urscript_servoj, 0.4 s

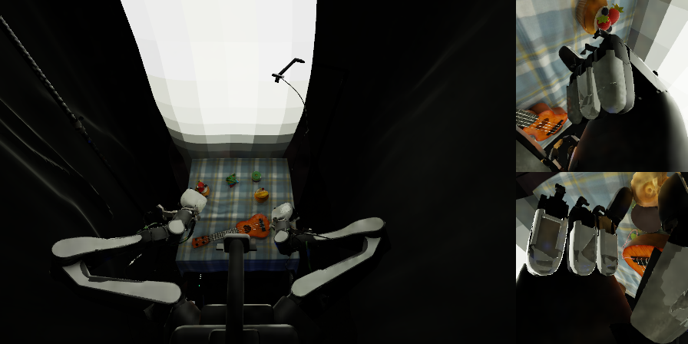R joints -37 -58 26 -89 -72 18, 318 -202 48, -6 0 -100, -100 0 6, 30, tips 41 102 70, 45 49 82, 26 79 3, 39 82 -12, 57 74 -22. L joints 31 -39 28 97 40 -25, 368 200 97, -1 0 -100, 96 -29 0, 54, tips 21 -113 82, 23 -37 89, 19 -76 14, 35 -76 4, 52 -75 -7. Camera -110 -32 1122, 55 -4 -83, -4 -100 2
servoj([-0.6393, -1.0084, 0.4467, -1.5563, -1.2581, 0.3178]) # right
rq_move(172) # right
set_thumb([0.041, 0.102, 0.070]) # right
set_index([0.045, 0.049, 0.082]) # right
set_middle([0.026, 0.079, 0.003]) # right
set_ring([0.039, 0.082, -0.012]) # right
set_little([0.057, 0.074, -0.022]) # right
servoj([0.5476, -0.6782, 0.4883, 1.6993, 0.6959, -0.4316]) # left
rq_move(108) # left
set_thumb([0.021, -0.113, 0.082]) # left
set_index([0.023, -0.037, 0.089]) # left
set_middle([0.019, -0.076, 0.014]) # left
set_ring([0.035, -0.076, 0.004]) # left
set_little([0.052, -0.075, -0.007]) # left

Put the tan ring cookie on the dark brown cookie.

servoj([-0.5975, -1.0986, 0.4948, -1.5323, -1.3029, 0.2884]) # right
rq_move(193) # right
rq_move(92) # left
